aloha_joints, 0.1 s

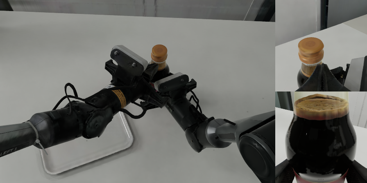R joints 32 116 -42 0 -55 2, 415 -52 113, 84 49 -25, 50 -86 0, 62. L joints -47 96 -54 -27 -24 17, 367 -38 227, 78 -55 -30, -58 -81 -1, 0. Camera 2 -26 722, 52 3 -85, 7 -100 0
[-0.824, 1.683, -0.941, -0.467, -0.415, 0.304, 0.00, 0.560, 2.029, -0.730, 0.004, -0.953, 0.030, 0.62]

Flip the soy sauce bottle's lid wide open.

[-0.823, 1.680, -0.937, -0.468, -0.412, 0.308, 0.00, 0.555, 2.029, -0.728, -0.002, -0.943, 0.029, 0.21]
